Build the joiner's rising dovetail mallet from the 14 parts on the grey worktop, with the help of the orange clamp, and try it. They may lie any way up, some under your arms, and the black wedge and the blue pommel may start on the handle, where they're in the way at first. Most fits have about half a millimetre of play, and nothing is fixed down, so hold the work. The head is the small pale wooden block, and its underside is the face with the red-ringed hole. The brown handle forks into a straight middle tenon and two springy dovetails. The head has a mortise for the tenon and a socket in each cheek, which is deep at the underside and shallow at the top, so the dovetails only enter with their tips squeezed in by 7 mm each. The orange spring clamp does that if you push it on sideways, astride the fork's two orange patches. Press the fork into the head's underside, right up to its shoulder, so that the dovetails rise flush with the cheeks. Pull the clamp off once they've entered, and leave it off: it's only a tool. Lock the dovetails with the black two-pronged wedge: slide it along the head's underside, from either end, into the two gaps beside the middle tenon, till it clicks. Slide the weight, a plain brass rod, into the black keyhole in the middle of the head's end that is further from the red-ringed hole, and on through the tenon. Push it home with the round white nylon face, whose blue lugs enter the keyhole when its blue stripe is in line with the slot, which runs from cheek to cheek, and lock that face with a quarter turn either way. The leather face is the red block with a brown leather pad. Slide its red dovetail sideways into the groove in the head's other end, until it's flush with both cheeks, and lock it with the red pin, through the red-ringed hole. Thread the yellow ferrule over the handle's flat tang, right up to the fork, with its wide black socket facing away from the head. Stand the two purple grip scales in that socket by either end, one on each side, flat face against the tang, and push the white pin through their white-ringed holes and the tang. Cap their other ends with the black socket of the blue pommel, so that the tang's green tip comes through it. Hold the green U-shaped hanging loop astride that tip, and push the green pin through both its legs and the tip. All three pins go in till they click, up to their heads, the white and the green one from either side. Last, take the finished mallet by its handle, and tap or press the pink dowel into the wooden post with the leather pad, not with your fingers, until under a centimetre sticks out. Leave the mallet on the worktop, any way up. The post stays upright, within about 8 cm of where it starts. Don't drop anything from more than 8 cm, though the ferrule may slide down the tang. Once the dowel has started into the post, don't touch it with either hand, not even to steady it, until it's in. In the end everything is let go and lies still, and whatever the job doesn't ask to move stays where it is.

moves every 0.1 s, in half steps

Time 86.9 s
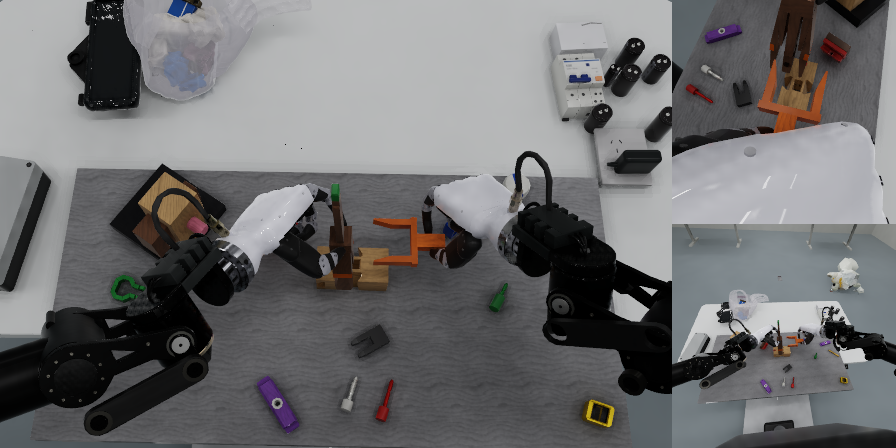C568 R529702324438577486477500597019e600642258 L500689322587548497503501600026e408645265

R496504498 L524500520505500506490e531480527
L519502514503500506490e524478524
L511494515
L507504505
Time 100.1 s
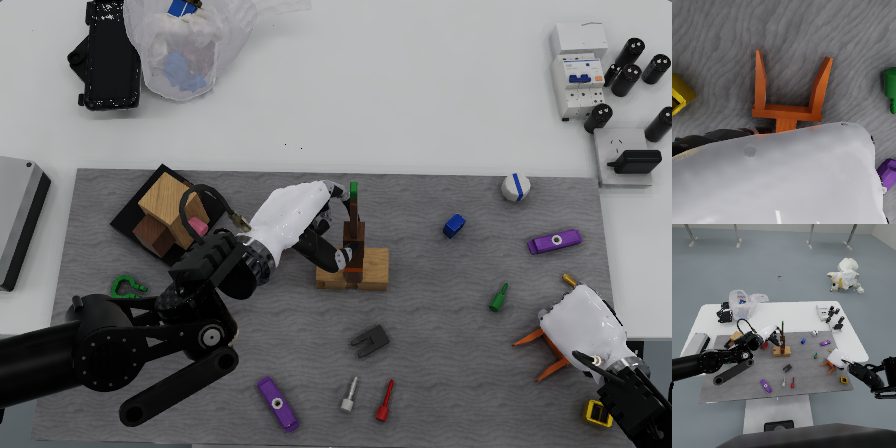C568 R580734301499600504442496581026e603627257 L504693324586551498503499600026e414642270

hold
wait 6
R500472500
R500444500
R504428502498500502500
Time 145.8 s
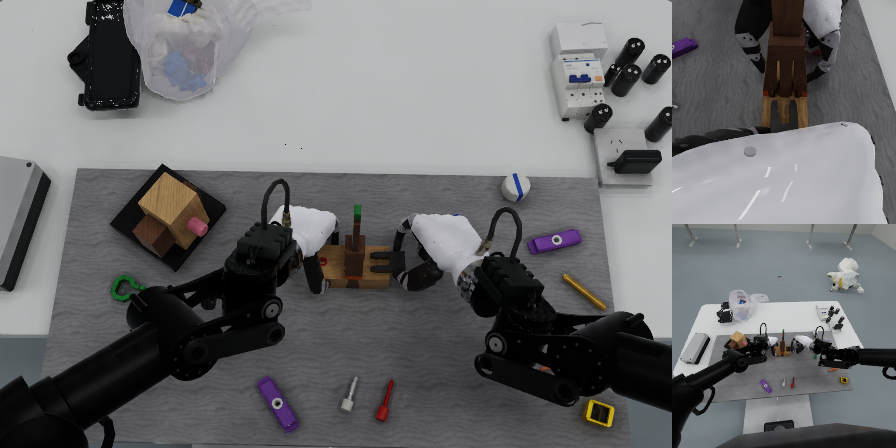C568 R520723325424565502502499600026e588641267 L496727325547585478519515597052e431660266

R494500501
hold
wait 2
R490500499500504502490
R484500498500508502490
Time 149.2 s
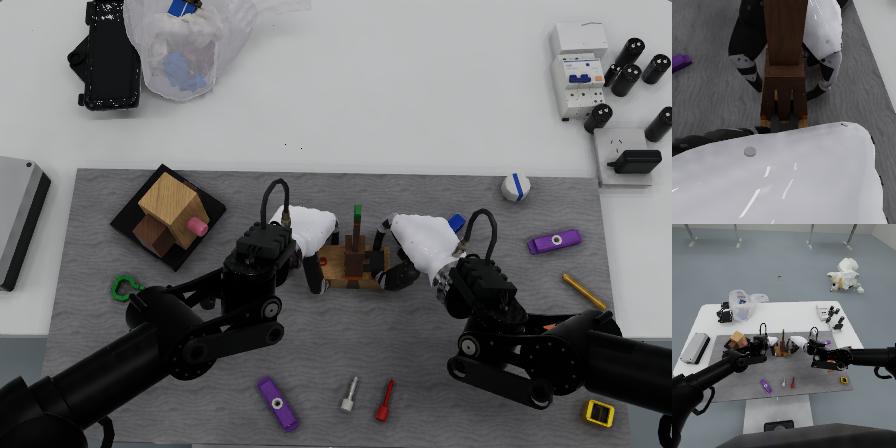C568 R513723325423564504505500600026e583643269 L496727325547585477519515597052e431660266

hold
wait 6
R496500502502498502490
R490500503503496506490
R486498499503496506490 L508498497
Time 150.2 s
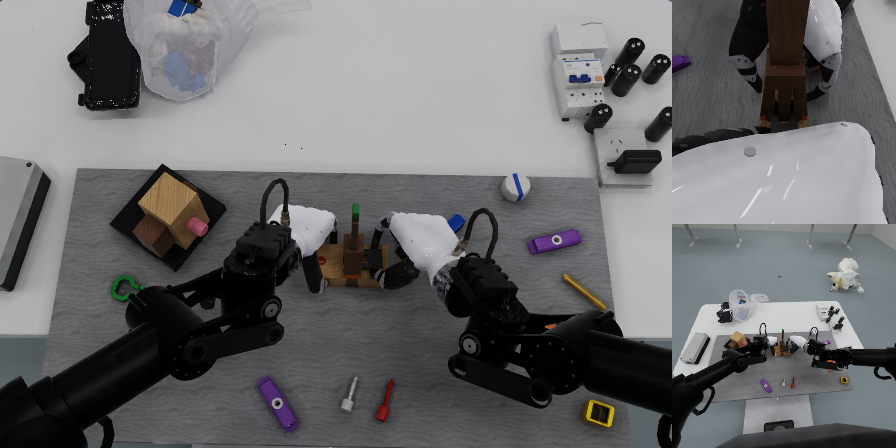C568 R512723326422563504504499600026e583644268 L496727326547586478519515597052e431660266

R481496494 L515496493500502496490
R475494490500496504490 L523494490497504494490
R473492490498494504490 L527492487497504492490
R469492489498494504490 L533490487497506492490
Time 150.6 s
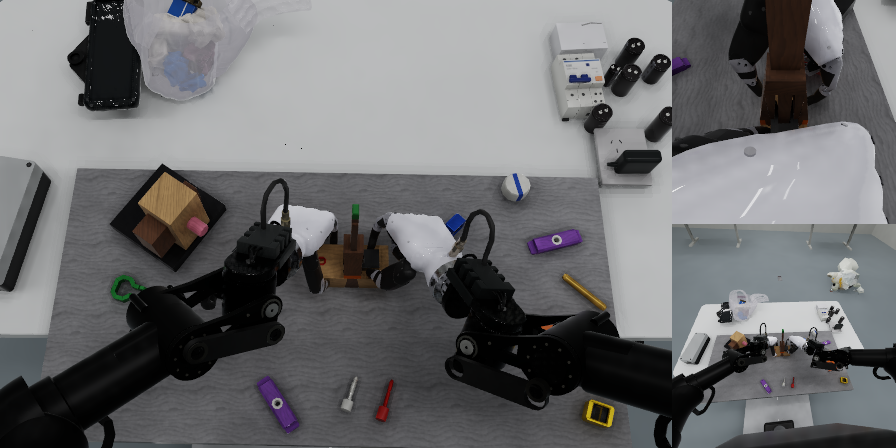C568 R511723325422562504504498600026e583644269 L496727325547586478518515597052e431660266

R463490487501492506490 L539488484499506490490e505490510
R456488484501490506490 L545486482499508490490e507488509
R452486482501490508490 L550482479499510488490
R454486482501490508490 L550484479497508488490
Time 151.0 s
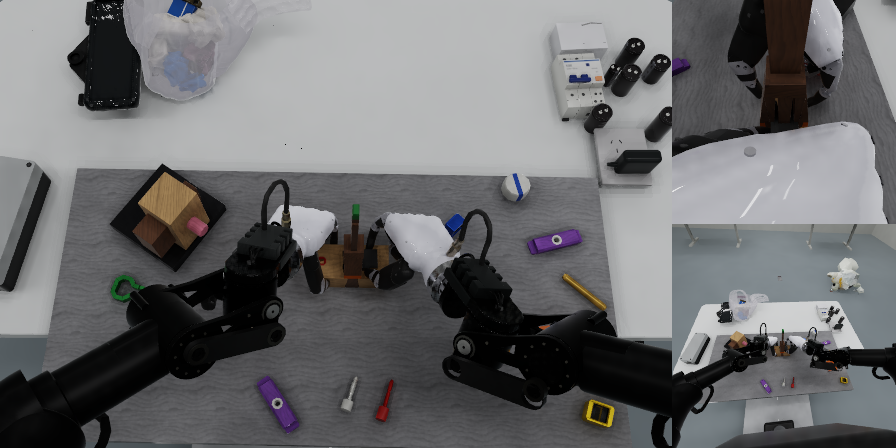C568 R511723325422562504504498600026e582644269 L496727325547586479518515597052e431658267

R454486482501490508490 L548484479497508488490
R467490487501492506490 L539488484497508490490
R475492488500494504490 L529492487497506492490
R481494492500494504490 L523494490499506494490
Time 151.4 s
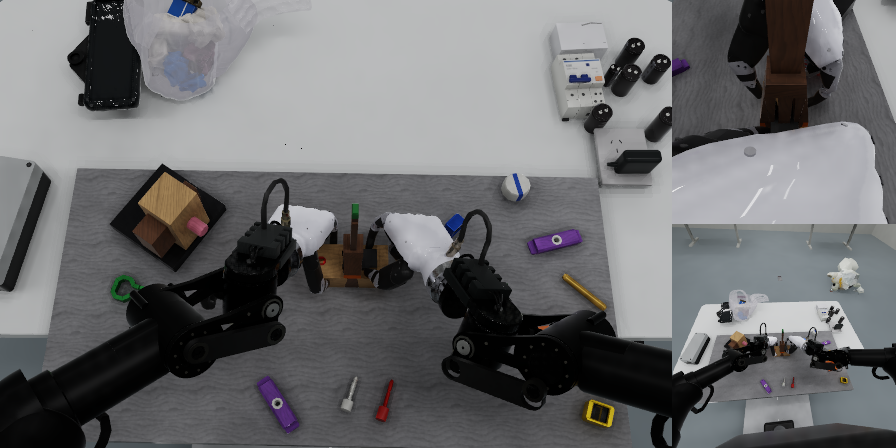C568 R511722325422562504504498600026e582644269 L496727325547586478518515597052e431658267

R485496493 L519494490499504494490
R489498495500496502490 L515496493
R491498495e494492505 L514496495500504496490e501488508
R496498496 L510498495e501486510
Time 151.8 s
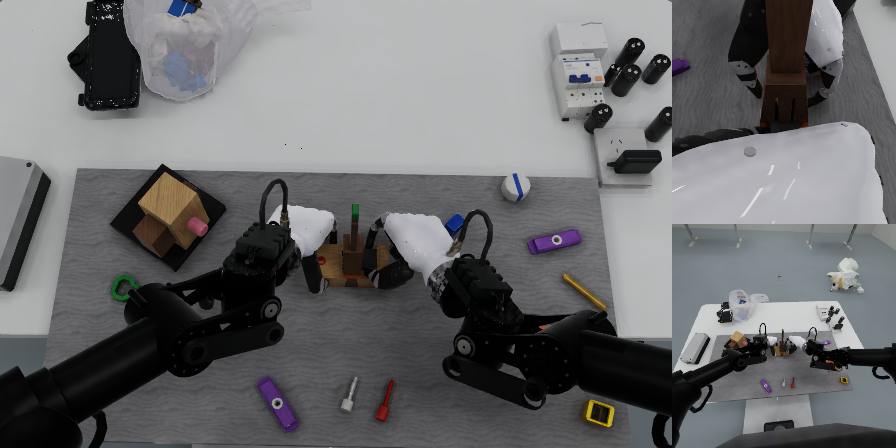C568 R511723325421562504503498600026e582644269 L496727326547585478518515597052e430657267

R498500498500498500490 L506498497500502500490
R500500500 L502500498
R502500500500500498490 L502500498
hold
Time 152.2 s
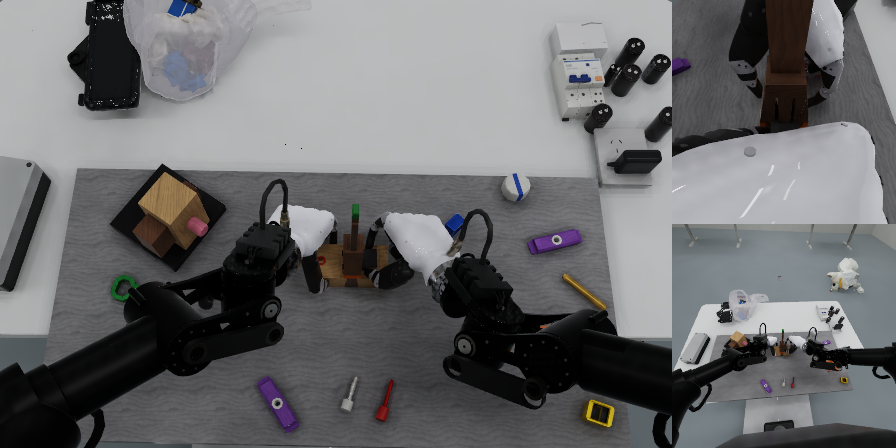C568 R511723326422562504503498600026e582643269 L496727326547586478518515597052e430656268

hold
hold
hold
R502500500500500500514
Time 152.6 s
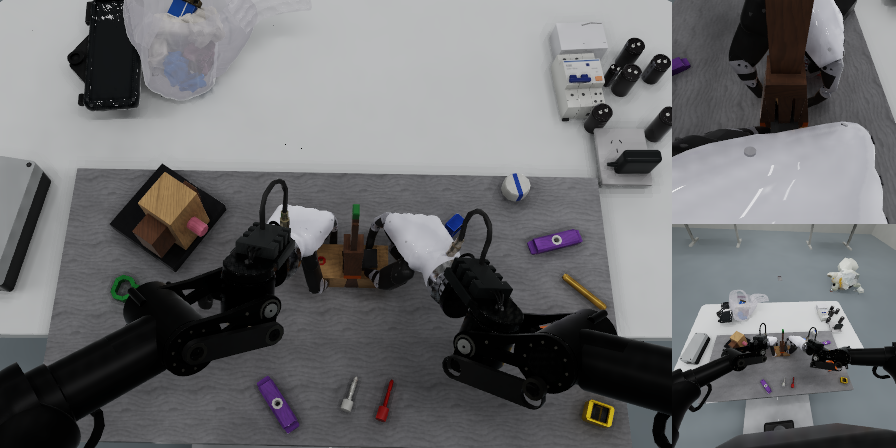C568 R511723325422562504503498600026e582643269 L496727325547585478518515597052e430656268

R502500500500500500511
R502500500500500500509
hold
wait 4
R518478500
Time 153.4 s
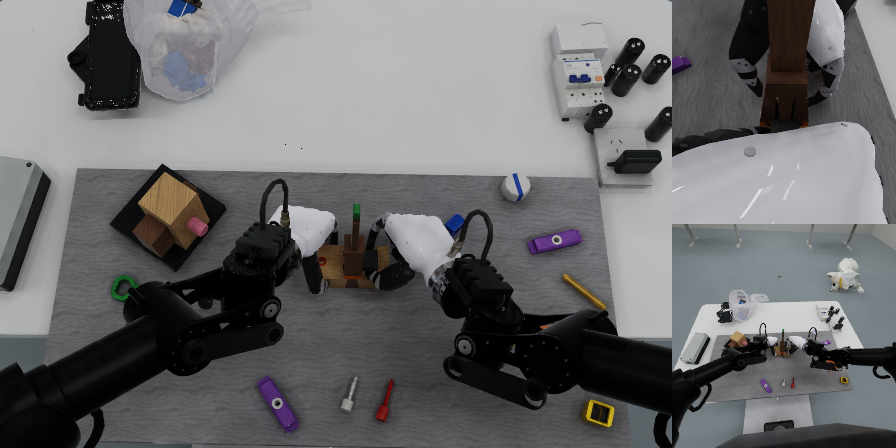C568 R511723325422562503503498600028e582643269 L496727325547585478519515597052e430656268

R536456501
R555446503500504500490
R564448500500506500490
R570472497500512496500
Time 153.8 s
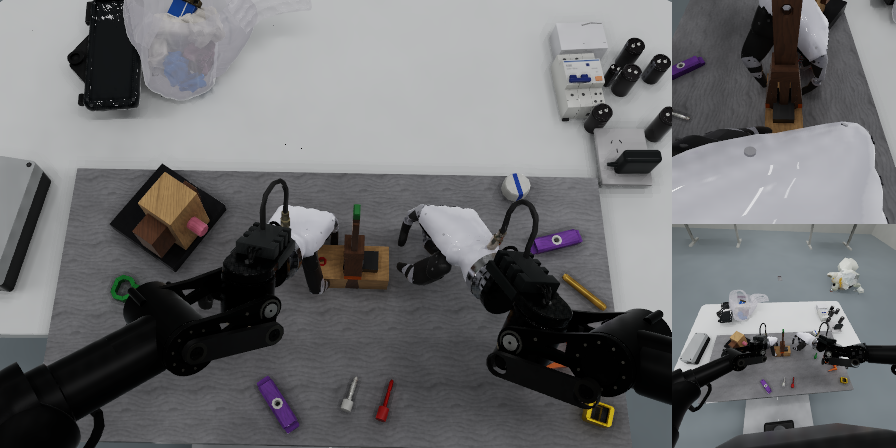C568 R523713325422563506506499600023e592635265 L496727325547585478519515597052e430656268

R572494495498516496500
R572506491498516496500
R550506493498510496500
R548510494498510496500
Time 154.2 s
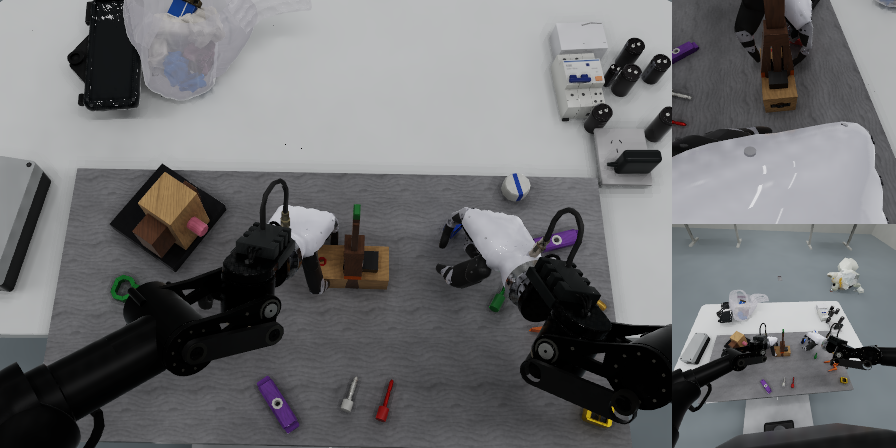C568 R535714324425565512515500599023e598633261 L496727325547585478519515597052e430656268

R558512493497514494500
R573516491497518494500
R545510492498512496500
R547512492498512496500
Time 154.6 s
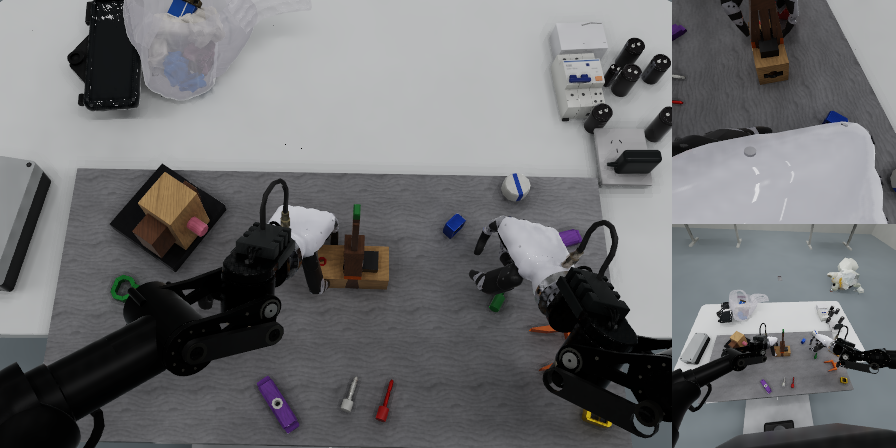C568 R547716322429568518525500597023e602632258 L496727325547585478519515597052e430656268

R557514491498514496500
R573518489497518494500
R546512494498512496500
R546512494498512496500
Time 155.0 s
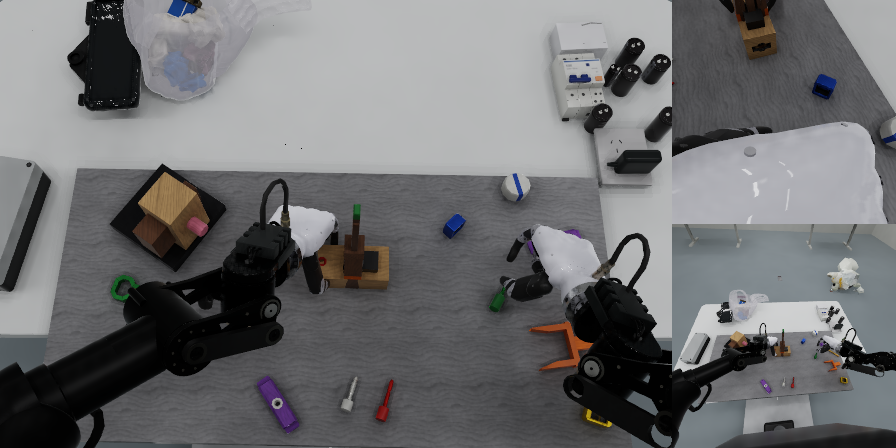C568 R557718321433570523534501594023e605631255 L496727325547585478519515597052e430656268

R560514492497516494500
R575518489497520492500
R548512494500514496500
R548512494498514496500
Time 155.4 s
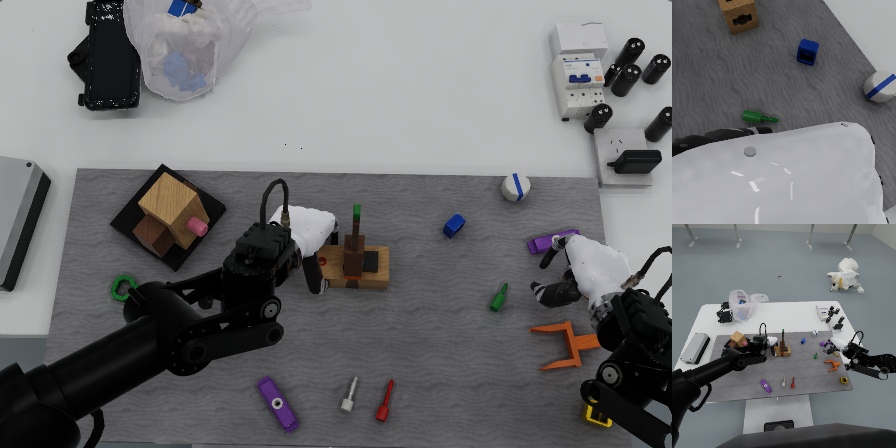C568 R569721319438573530544500590023e607631252 L496727325547585478519515597052e430656268

R555514491498514496500
R562514492497516494500
R550512493498512496500
R526506498500506498500
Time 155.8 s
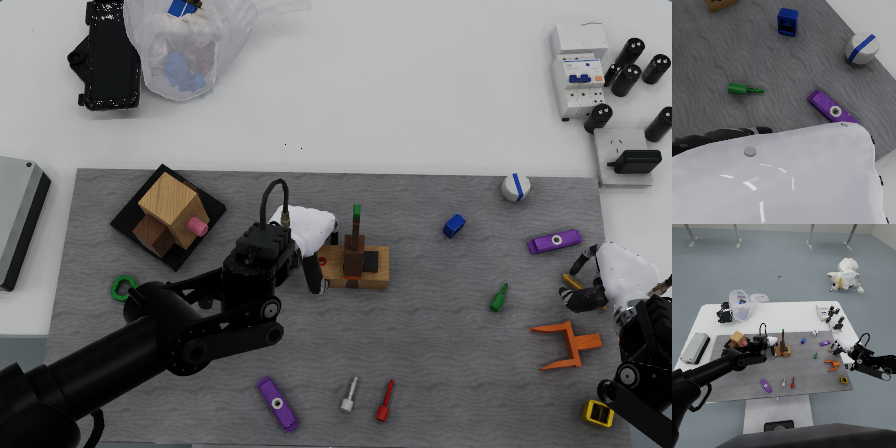C568 R579723318443575534552500586023e609631250 L496727325547585478519515597052e430656268

R522506496500506498500
R524506496500508498500
R526506496500508498500
R522506496500506498500
